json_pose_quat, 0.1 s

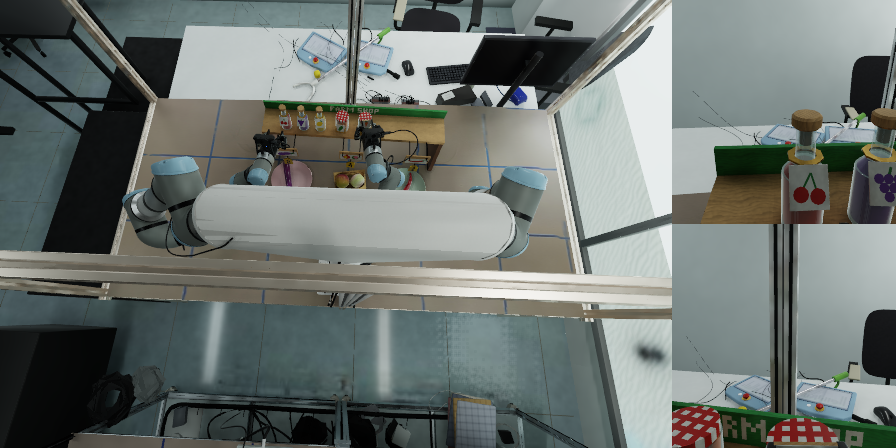R 624 -79 340, 97 13 -22, 13 -99 1, 43. L 567 345 328, 94 -9 -32, -10 -100 1, 62. Camera -233 23 1540, 29 2 -96, 4 -100 -1
{"right": {"position": [0.624, -0.079, 0.340], "rotation": [0.039, -0.779, -0.053, -0.623], "gripper": 0.043}, "left": {"position": [0.567, 0.345, 0.328], "rotation": [0.032, 0.812, -0.037, 0.582], "gripper": 0.062}}

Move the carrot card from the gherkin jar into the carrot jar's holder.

{"right": {"position": [0.603, -0.106, 0.354], "rotation": [0.042, -0.781, -0.035, -0.622], "gripper": 0.030}}
